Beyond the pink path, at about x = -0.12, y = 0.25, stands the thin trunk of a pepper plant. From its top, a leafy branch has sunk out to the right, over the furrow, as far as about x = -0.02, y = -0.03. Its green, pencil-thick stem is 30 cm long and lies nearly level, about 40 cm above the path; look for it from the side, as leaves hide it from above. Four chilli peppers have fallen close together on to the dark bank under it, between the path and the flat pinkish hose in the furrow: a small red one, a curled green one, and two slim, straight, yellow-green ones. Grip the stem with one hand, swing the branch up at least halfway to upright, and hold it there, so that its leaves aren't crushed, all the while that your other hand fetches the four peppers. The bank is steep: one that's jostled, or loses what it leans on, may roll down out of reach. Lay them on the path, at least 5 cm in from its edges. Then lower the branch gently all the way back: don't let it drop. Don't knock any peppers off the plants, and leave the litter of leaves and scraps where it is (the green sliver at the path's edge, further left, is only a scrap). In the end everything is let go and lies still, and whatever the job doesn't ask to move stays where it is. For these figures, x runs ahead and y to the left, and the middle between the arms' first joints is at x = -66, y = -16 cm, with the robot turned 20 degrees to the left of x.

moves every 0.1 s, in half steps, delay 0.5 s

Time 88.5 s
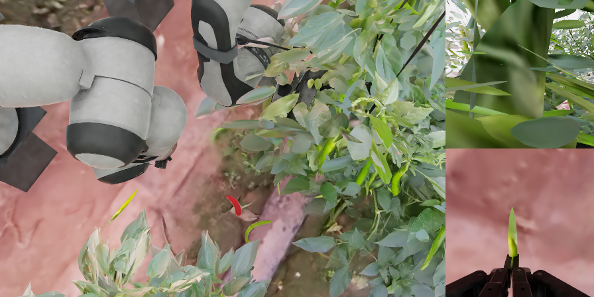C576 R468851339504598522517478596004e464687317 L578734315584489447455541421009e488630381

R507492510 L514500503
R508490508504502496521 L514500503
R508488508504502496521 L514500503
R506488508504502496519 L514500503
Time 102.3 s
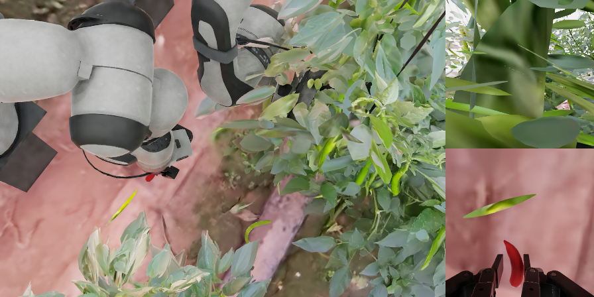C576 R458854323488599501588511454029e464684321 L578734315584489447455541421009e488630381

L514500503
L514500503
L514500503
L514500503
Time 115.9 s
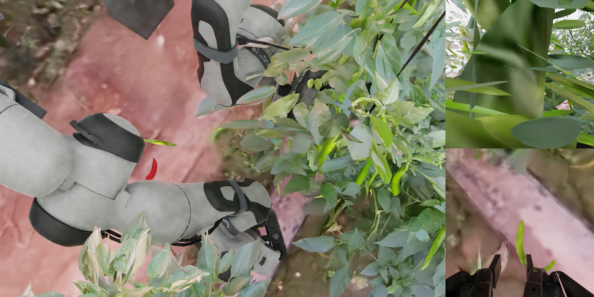C576 R524867287521593531528525407035e450711291 L578734315584489447455541421009e488630381

R497482490491496488500e517476521 L514500503
R497482490491498488500e517476519 L514500503
R497484490491498488500e515478515 L514500503
R495484490491498490500e513478513 L514500503
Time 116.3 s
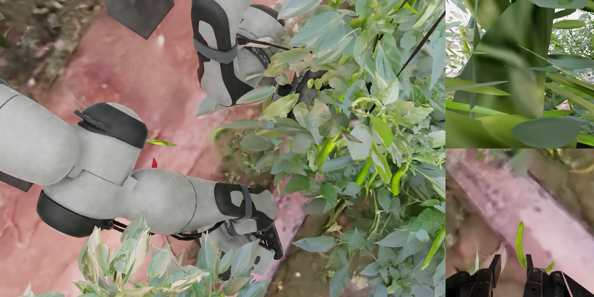C576 R525868287527591530530522407035e453711295 L578734315584489447455541421009e488630381

R493486488494498492500e511478509 L514500503
R491486488494500494500e508480506 L514500503
R487488489e506482502 L514500503
R485490491e504482498 L514500503
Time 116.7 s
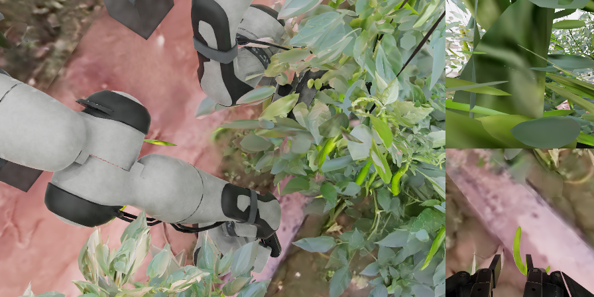C576 R526866286534590527533516407035e455710299 L578734315584489447455541421009e488630381

R483492491 L514500503
R481494491 L514500503
R481494491 L514500503
R482494493 L514500503
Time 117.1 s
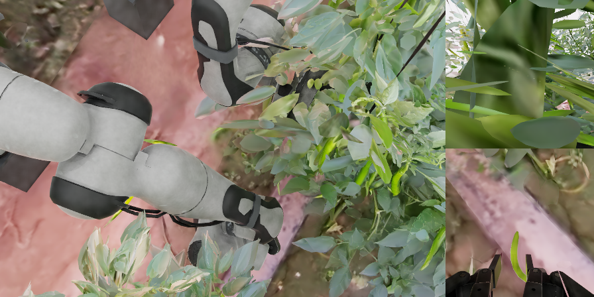C576 R528865286539589524534510407035e456709302 L578734315584489447455541421009e488630381

R484494497 L514500503
R488494501 L514500503
R492496500 L514500503
R496496500 L514500503
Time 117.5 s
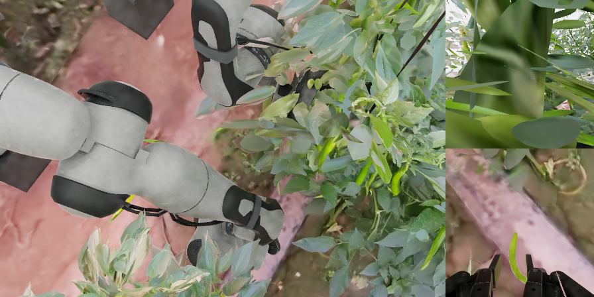C576 R528865285539589523534509406035e456709302 L578734315584489447455541421009e488630381

L514500503
L514500503
L514500503
L514500503
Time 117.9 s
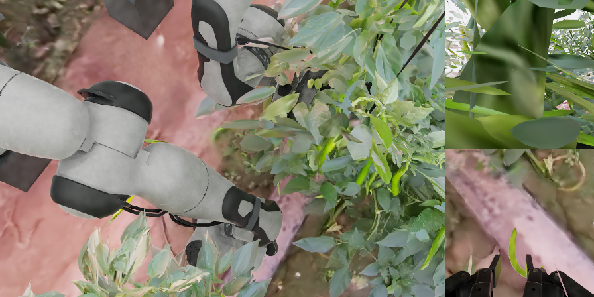C576 R526864285538589523534510406035e456708302 L578734315584489447455541421009e488630381

R502502502 L514500503
R502502502 L514500503
L514500503
L514500503
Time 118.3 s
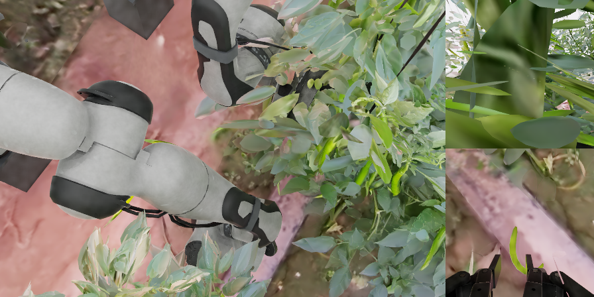C576 R525864285538590523534510406035e457707301 L578734315584489447455541421009e488630381

L514500503
L514500503
L514500503
R504510502500500500494 L514500503
R508518504500500500494 L514500503
R512526505 L514500503
R514534507 L514500503
R516536507 L514500503
R516536507 L514500503
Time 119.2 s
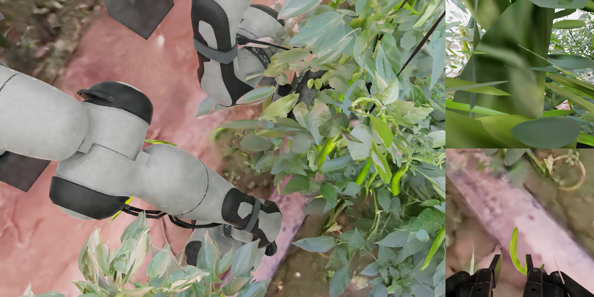C576 R525864285538589523534510406034e457707301 L578734315584489447455541421009e488630381

R516532507 L514500503
R514526503 L514500503
R512520501 L514500503
R510516499 L514500503
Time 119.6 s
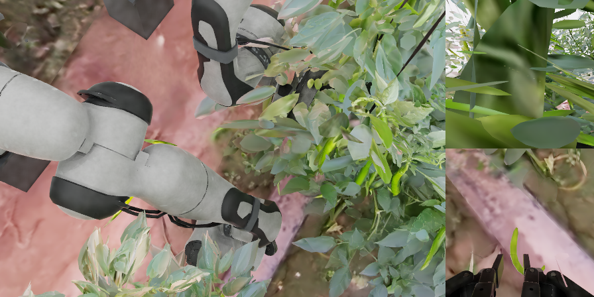C576 R526865285539589523534510406028e456708301 L578734315584489447455541421009e488630381

R510514499 L514500503
R508514500 L514500503
R508514500 L514500503
R504514502 L514500503
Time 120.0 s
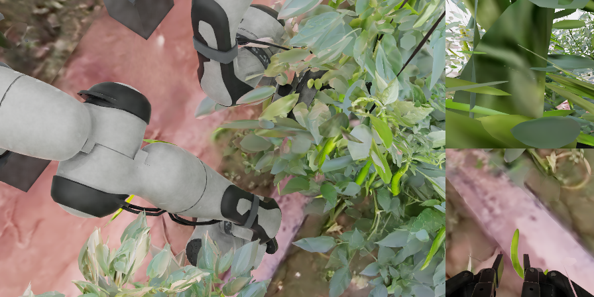C576 R527868286539589523533510406028e455712302 L578734315584489447455541421009e488630381

R502510500 L514500503
R502506500 L514500503
L514500503
L514500503
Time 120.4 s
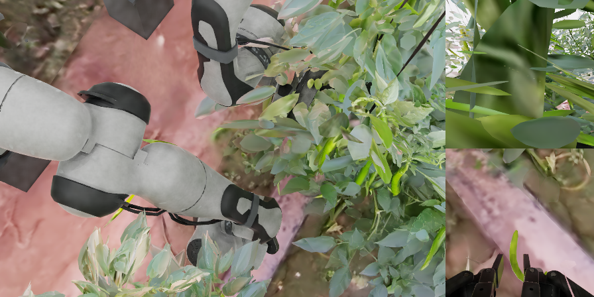C576 R527868286539589523534510406028e455713303 L578734315584489447455541421009e488630381

L514500503
L514500503
L514500503
L514500503
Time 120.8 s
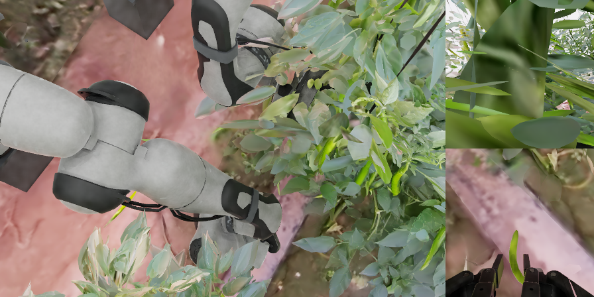C576 R528870287538589523534510406028e455715304 L578734315584489447455541421009e488630381

R500504502 L514500503
R502510504 L514500503
R500514504 L514500503
R498516504 L514500503
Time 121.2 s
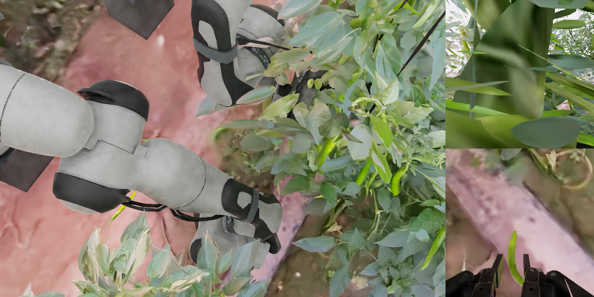C576 R528870286538589523534510406028e454716305 L578734315584489447455541421009e488630381

R498512502 L514500503
R500508502 L514500503
R504506502 L514500503
R502504502 L514500503
R502504502 L514500503
R500504502 L514500503
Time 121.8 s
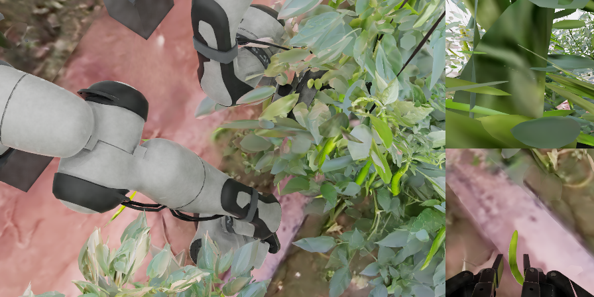C576 R528871287538589524533510406028e454717305 L578734315584489447455541421009e488630381

L514500503
R498504500 L514500503
R496504500 L514500503
R494504498 L514500503
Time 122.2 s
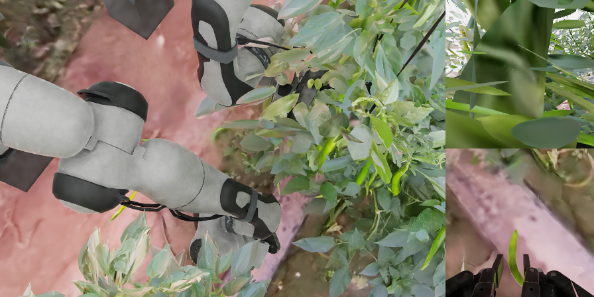C576 R528872287538589524533510406028e454717305 L578734315584489447455541421009e488630381

R492506500 L514500503
R492506500 L514500503
R494504500 L514500503
R494504500 L514500503
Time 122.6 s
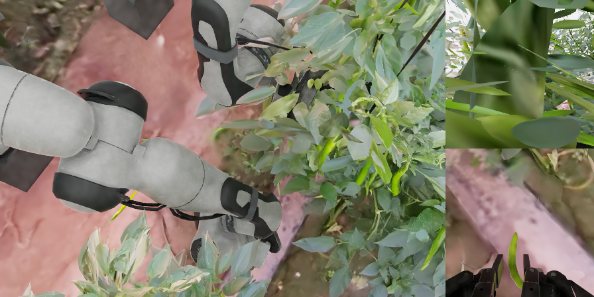C576 R529871287539589524534510406028e454718305 L578734315584489447455541421009e488630381

R494504500 L514500503
R496502500 L514500503
R496502500 L514500503
R496502500 L514500503
R496502500 L514500503
R496502500 L514500503
R496502500 L514500503
R496502500 L514500503
R496502500 L514500503
R496502500 L514500503
R496502500 L514500503
R496504500496500500500 L514500503
R496504500494498498500 L514500503
R494506500492498498500 L514500503
R494506502490498497500 L514500503
R494506502492498496500 L514500503
R494506504 L514500503
R492506504 L514500503
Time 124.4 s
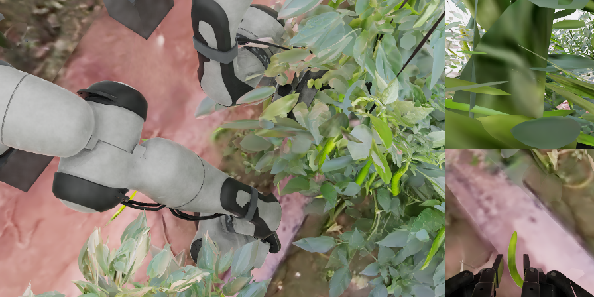C576 R529872287539589523534510406028e454718305 L578734315584489447455541421009e488630381

R492506504 L514500503
R492506504 L514500503
R492506504 L514500503
R492506504 L514500503
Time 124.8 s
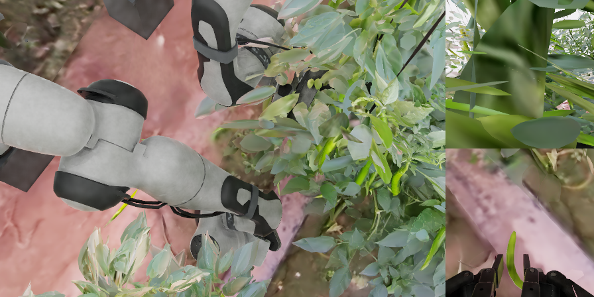C576 R529872286539590521535507406028e454718306 L578734315584489447455541421009e488630381

R492506504 L514500503
R492506504498500498472 L514500503
R492506504498500498472 L514500503
R494506504498500498475 L514500503
R496504504500500498485 L514500503
R496502504502500500492 L514500503
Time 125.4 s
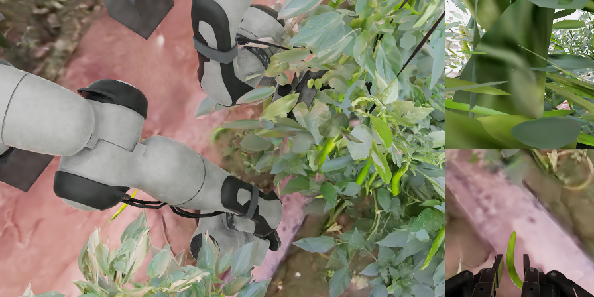C576 R529872286539590521535506406028e454718306 L578734315584489447455541421009e488630381

R494504504502502500493 L514500503
R496504504502502500493 L514500503
R496504504 L514500503
R494504504 L514500503
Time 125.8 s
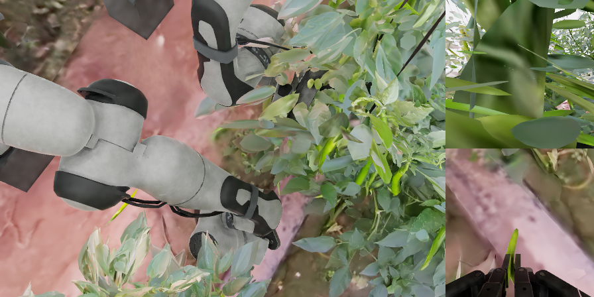C576 R528872286539590519535505407008e454718306 L578734315584489447455541421009e488630381

R494504504 L514500503
R494504504 L514500503
R494504504 L514500503
R494504504 L514500503
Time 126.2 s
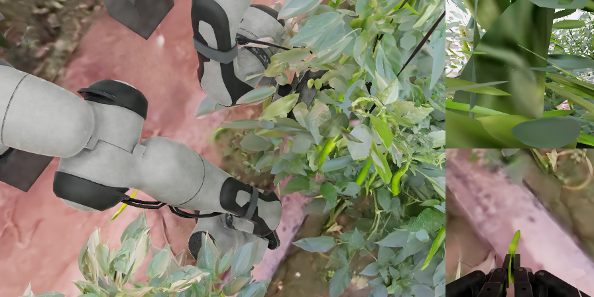C576 R529872286540590519535505406007e454718306 L578734315584489447455541421009e488630381

R498498502 L514500503
R500492500 L514500503
R496474502 L514500503
R494454504 L514500503
R488438507 L514500503
R484424509 L514500503
R488418507 L514500503
R496416502 L514500503
R506420496 L514500503
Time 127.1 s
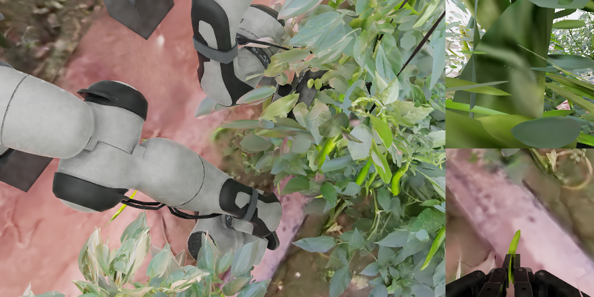C576 R528872286540589519534504406007e454718305 L578734315584489447455541421009e488630381

R515420489 L514500503
R523424483496498494493 L514500503
R531426478496498494493 L514500503
R537430474496498494493e514440495 L514500503
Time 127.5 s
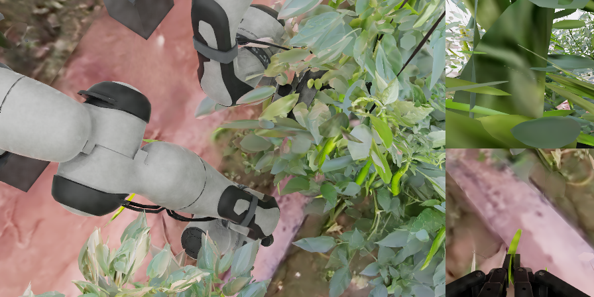C576 R524869289539590520533506406007e455712303 L578734315584489447455541421009e488630381

R540434470496500494493 L514500503
R542436470496500494493 L514500503
R542438470496498492493 L514500503
R544440468496498492493 L514500503
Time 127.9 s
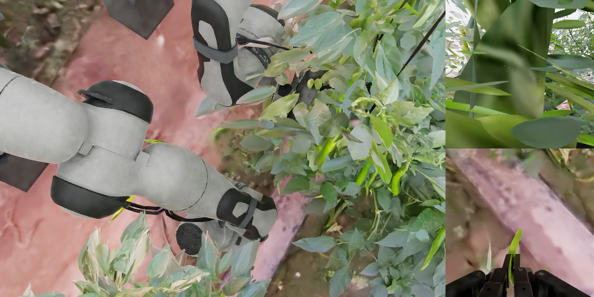C576 R520867292538590521534507406007e457708301 L578734315584489447455541421009e488630381

R542444470496498494493 L514500503
R537452478498498494493 L514500503
R527466489 L514500503
R516484499 L514500503
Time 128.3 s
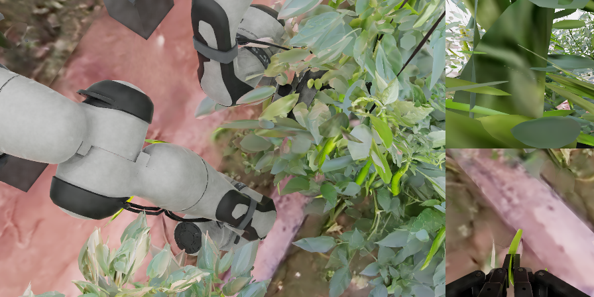C576 R519866292538590521534508406007e457706301 L578734315584489447455541421009e488630381

R504498506 L514500503
R498506506 L514500503
R498508504 L514500503
R502506500 L514500503
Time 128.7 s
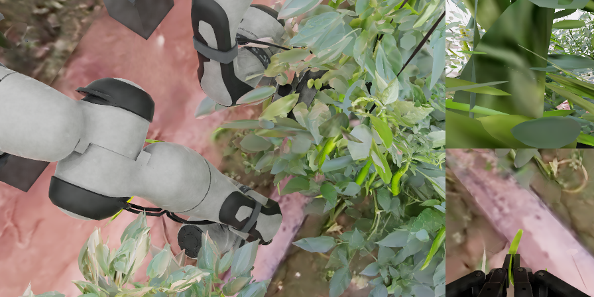C576 R524860288540590519534504406007e458702300 L578734315584489447455541421009e488630381

R504506498 L514500503
R504504498 L514500503
R504504498 L514500503
R504504498 L514500503
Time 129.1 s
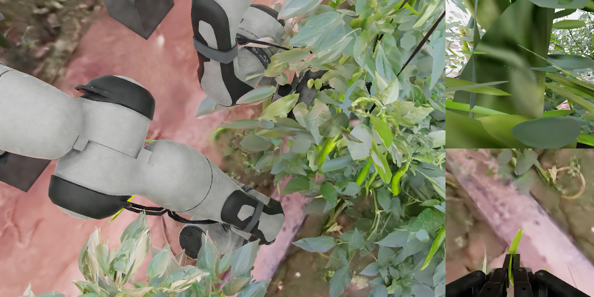C576 R524858288540590520535505407007e458699300 L578734315584489447455541421009e488630381

R504504498 L514500503
R506504498 L514500503
R506504498 L514500503
R504504498 L514500503
R504504498 L514500503
R502504498 L514500503
L514500503
L514500503
L514500503
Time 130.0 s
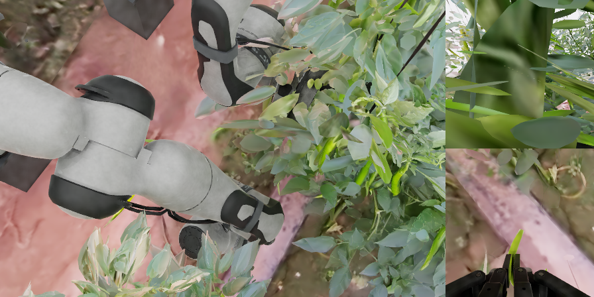C576 R525858288540589520535505406007e458700301 L578734315584489447455541421009e488630381

L514500503
L514500503
Re500498500 L514500503
R494498498498498504493e500496500 L514500503
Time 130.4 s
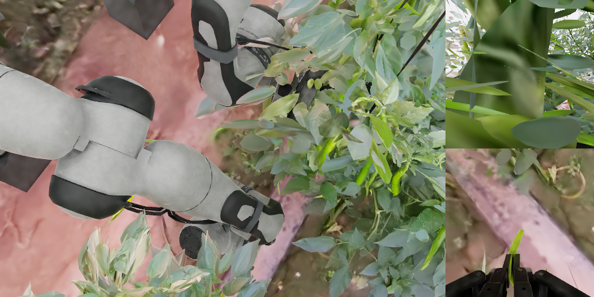C576 R525859288540589520535505406007e458700301 L578734315584489447455541421009e488630381

R486498497496496506493e502492500 L514500503
R478498493495494510493e502488498 L514500503
R467496488493492512493e502484498 L514500503
R457494484491488517493e504478496 L514500503
R451490483489486519493e504470496 L514500503
R447484481487484521493e506462494 L514500503
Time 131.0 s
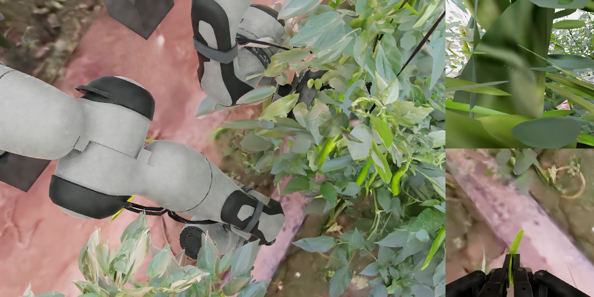C576 R525859288540589520535505406007e458701301 L578734315584489447455541421009e488630381

R447474479485484521493e506454494 L514500503
R449466479485482521493e506446492 L514500503
R451458481483480519494e505440490 L514500503
R455454482483480519494e505436490 L514500503
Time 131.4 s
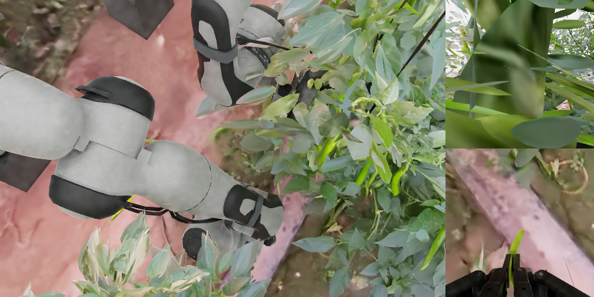C576 R523859286535592519539504408007e458700301 L578734315584489447455541421009e488630381

R457450486483478517494e505434488 L514500503
R461448490483478513494e503432488 L514500503
R468444496483476511494e501432486 L514500503
R472442504484476507494e501430486 L514500503
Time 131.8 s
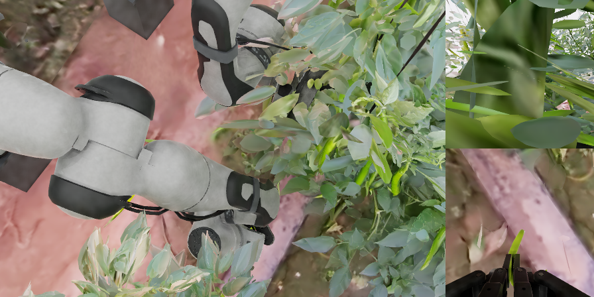C576 R517859283525596515547501412007e458699300 L578734315584489447455541421009e488630381

R477440515486476505494e499430486 L514500503
R479440525488476503494e499430486 L514500503
R484438537492476500494e497430486 L514500503
R482438545494476498494e495430486 L514500503
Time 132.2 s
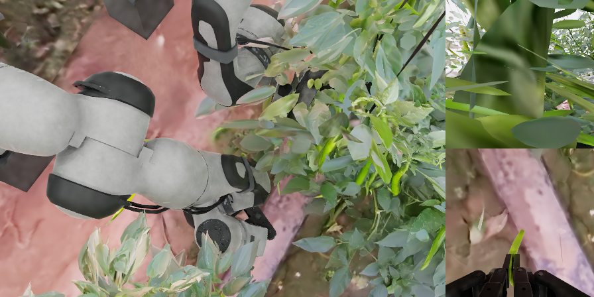C576 R515856280517598508557496418007e459694300 L578734315584489447455541421009e488630381

R483436553496476494494e495432486 L514500503
R481436559500476494494e493434488 L514500503
R480438567502478494494e493436488 L514500503
R480438573506478492494e491438486 L514500503
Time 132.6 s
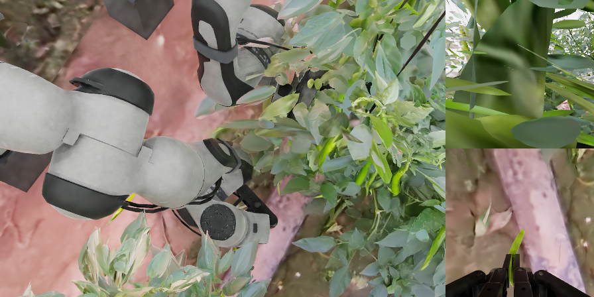C576 R515851282515599502567491426007e459689299 L578734315584489447455541421009e488630381

R480438579508480492494e491440486 L514500503
R476440579510482491494e489444487 L514500503
R476442575510482493494e489448485 L514500503
R476446569510484493494e489450485 L514500503
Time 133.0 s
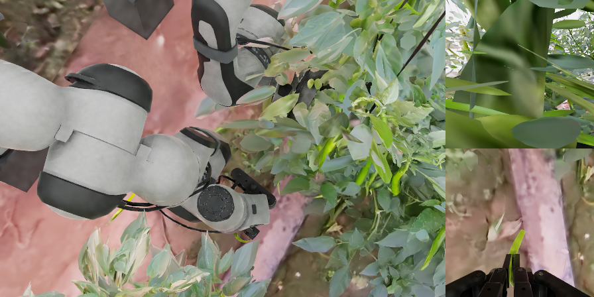C576 R515846289517598501575487435006e459683299 L578734315584489447455541421009e488630381

R477448559510488493494e489456487 L514500503
R479452547510490495494e489460487 L514500503
R482458533508494496494e491464486 L514500503
R483464517504496498494e491468490 L514500503
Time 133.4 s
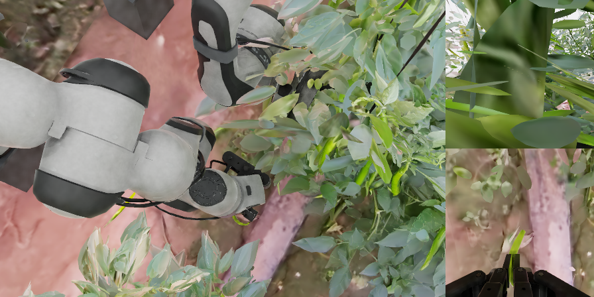C576 R513842299520598505581486443006e459679299 L578734315584489447455541421009e488630381

R486470507 L514500503
R488472507 L514500503
R490472509 L514500503
R490472509 L514500503
